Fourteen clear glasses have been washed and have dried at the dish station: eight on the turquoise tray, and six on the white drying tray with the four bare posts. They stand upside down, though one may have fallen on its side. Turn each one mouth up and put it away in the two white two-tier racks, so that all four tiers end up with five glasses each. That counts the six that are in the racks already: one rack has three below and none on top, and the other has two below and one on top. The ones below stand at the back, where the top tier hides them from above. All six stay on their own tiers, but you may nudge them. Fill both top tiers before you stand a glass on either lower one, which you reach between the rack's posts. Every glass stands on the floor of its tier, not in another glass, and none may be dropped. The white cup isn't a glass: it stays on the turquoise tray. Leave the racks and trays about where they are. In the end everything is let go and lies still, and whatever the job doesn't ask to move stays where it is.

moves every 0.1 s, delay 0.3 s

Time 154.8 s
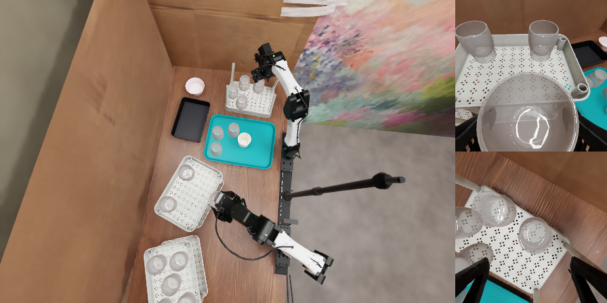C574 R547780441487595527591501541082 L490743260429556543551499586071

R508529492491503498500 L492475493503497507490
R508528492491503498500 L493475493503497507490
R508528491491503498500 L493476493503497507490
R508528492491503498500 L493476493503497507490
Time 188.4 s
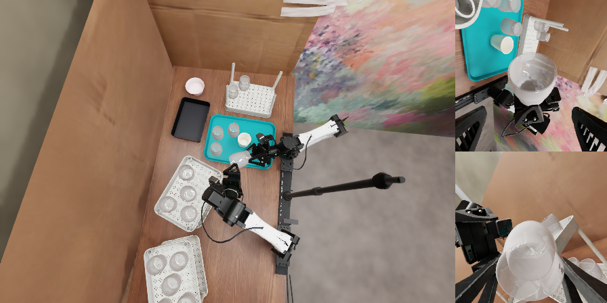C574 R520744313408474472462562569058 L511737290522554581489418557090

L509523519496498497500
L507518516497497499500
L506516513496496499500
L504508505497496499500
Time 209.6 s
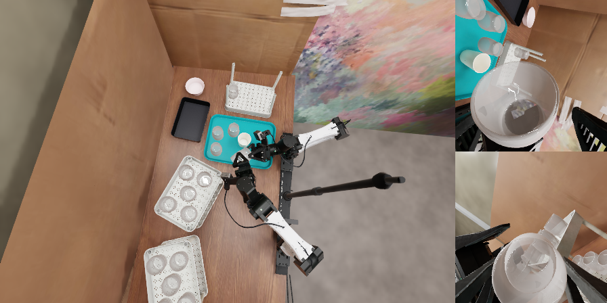C574 R520744317408470475461580547061 L518742305485541590470412536090

R501499494501496500490 L500511500
R501499494501496500490 L500511500
R501498495501497500490 L500510500
R501498495501497500490 L500510500498500499474
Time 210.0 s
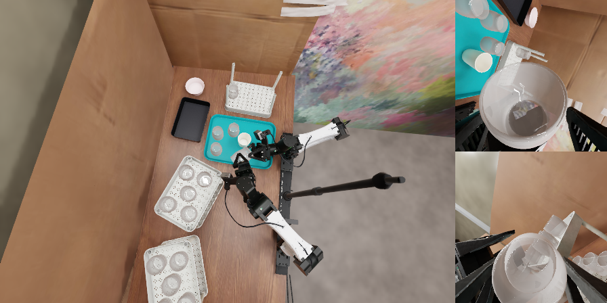C574 R520744317408470476462579547061 L518743305486543589469413537078

R501497496500497501490 L500509501499500499474
R502496495500497501490 L499505501500500500483
R502495495500497501490 L500505501499500500483
R502495495500497502490 L500505501499500500483
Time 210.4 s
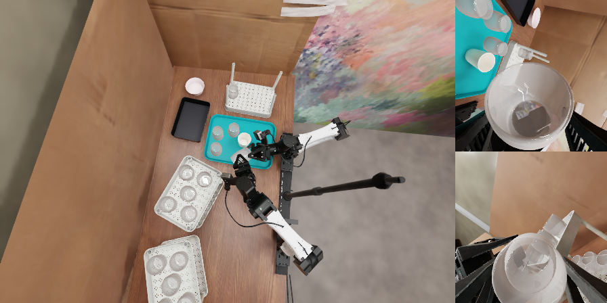C574 R520744317408470475462580547061 L518745305486544589468413538070

R502495495500497502522 L500504501
R503495495500497502522 L500504501
R503495497500498502515 L500504501
R500497502
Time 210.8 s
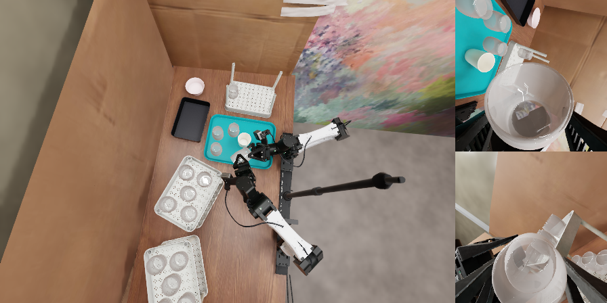C574 R520744317408470475462579547064 L518745305486544589467413538070

R500498501
R500498502
R505502503500501500500 L493499496500501501490
R510506504500501499500 L485497492500502501490
R517510507 L485508482496501505490
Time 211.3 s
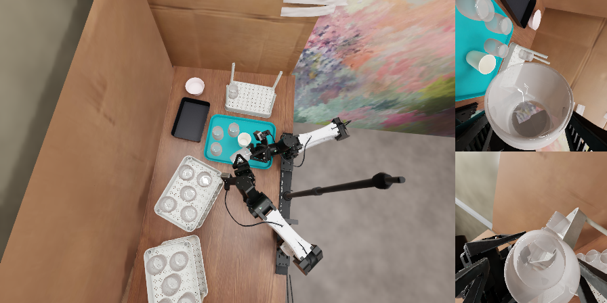C574 R520744316409470472459579546082 L517746306485545588467414538070

R523511510501502500500 L485517474492498511490
R519501517505505501500 L485522470490496517490
R511491522509508501500 L484526468489494520490
R495490527514511498500 L480527467488493522490
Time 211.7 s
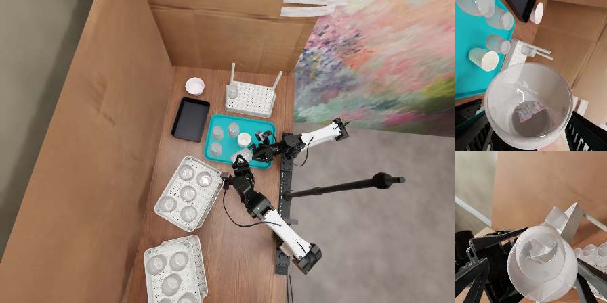C574 R524746316409473469461580546082 L518748305491545589471414541070

R485489530517513495500 L482527467488493523490
R474510530519513487500 L488517470490497523490
R468528531519512481500 L493503472494500524490
R471526537519512481500 L493498473495501524490
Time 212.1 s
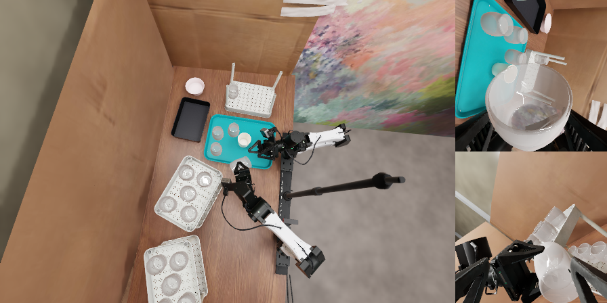C574 R528742319409475468461576553082 L516760298482554582483416551070

R474521540518511483500 L492500473494501524490
R475520544517510483500 L491503474493501522490
R477522547516509483500 L490503475493501521490
R483520539514508487500 L490496480496500517490
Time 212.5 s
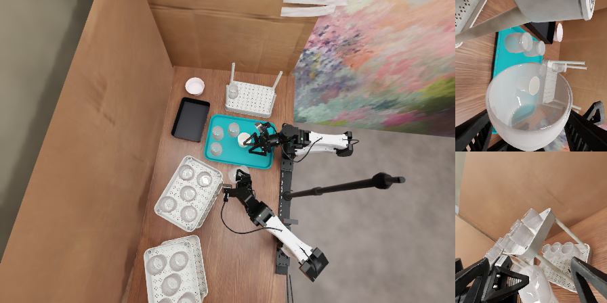C574 R520745327404498473480571568082 L515771290473559576500421561070

R487519540513507488500 L490494482497500517490
R488520546513508487500 L490493482497500517490
R488518550513509487500 L490495481496500516490
R489519551513507487500 L490496481496500515490
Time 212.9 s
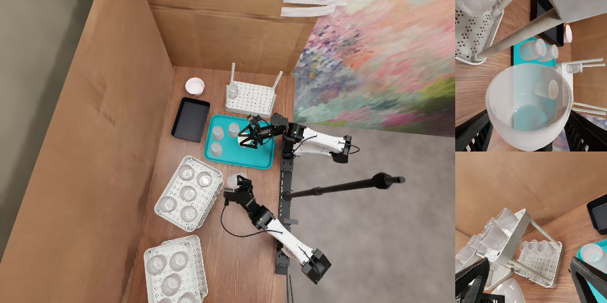C574 R513749337404518477494565576082 L514778284466561572513428568070

R491523553512507487500 L489495482496500516490
R493521556513506487500 L489495481496500516490
R497517542511505490500 L490490486498499513490
R499518542511504491500 L490490485498499512490
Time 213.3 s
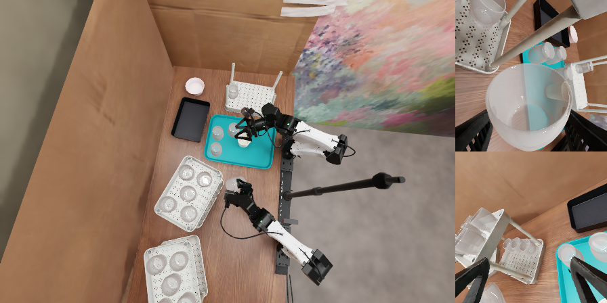C574 R508752349407532482504559581082 L512783280460561568523435572070

R501519547511504490500 L489491485498500513490
R500523556512505487500 L489494482497500515490
R501521543510505490500 L491491486498499512490
R503520543511504490500 L491491485497499512490
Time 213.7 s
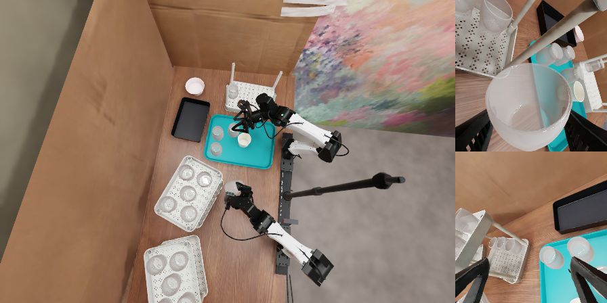C574 R506754359410540484508553585082 L511787277455561566531441575070

R506521547511503489500 L489491485497499513490
R505524557512504487500 L488494482496499515490
R507524543510503489500 L490492486498499512490
R509524543511503488500 L490491486497499511490
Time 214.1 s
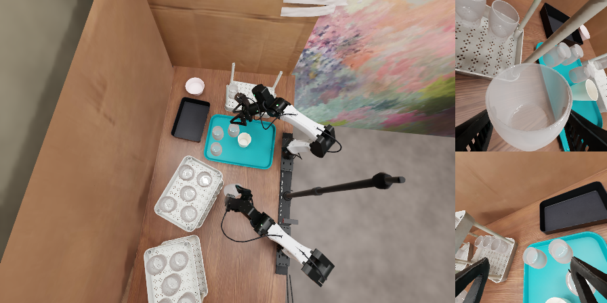C574 R504756370413548486512547588082 L510790273451560563537448577070

R512525547512503487500 L489490485497499512490
R513528556513504485500 L489492483496499514490
R514529548512504486500 L490491485497499512490
R515530549512503485500 L490492485496499512490
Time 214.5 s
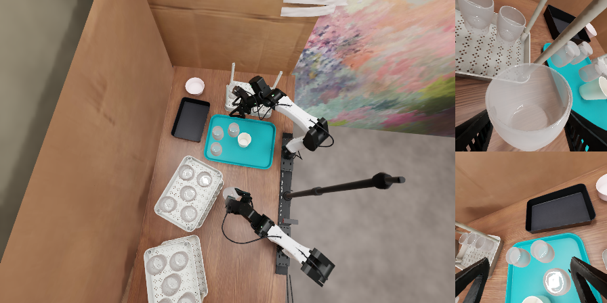C574 R504759381417554488513540591082 L508794270447559561542456579070

R517530552512502484500 L489492484496499514490
R519532558513501483500 L489494482495499515490
R522535558513500482500 L490496481494499514490
R523535557513499482500 L490495481493500514490
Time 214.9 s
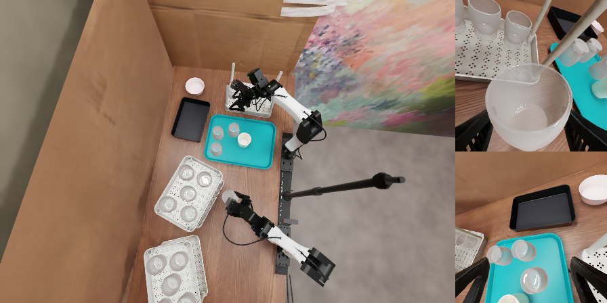C574 R504762392421561491514531594082 L507796266442557558547464581070

R524534556513499482500 L490494481493500515490
R526536555513498481500 L489494483493500515490
R528538554512498480500 L490494484493500515490
R528538549510498481500 L490493486494500513490
